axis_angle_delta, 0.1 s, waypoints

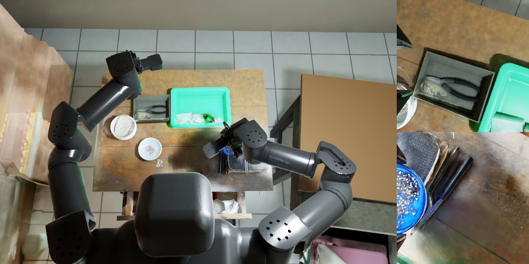R 365 -191 74, 1 0 -100, 87 49 1, 82. L 581 196 167, 0 0 -100, -94 -34 0, 50. Camera 57 -42 1259, 30 -1 -95, -1 -100 1

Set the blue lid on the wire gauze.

right position: -1.1 -7.3 -0.1; rotation: -0.05 0.07 -1.00 4.7; gripper: 4.2
left position: 0.0 -0.1 0.0; rotation: 0.48 -0.72 0.49 0.1; gripper: 5.0
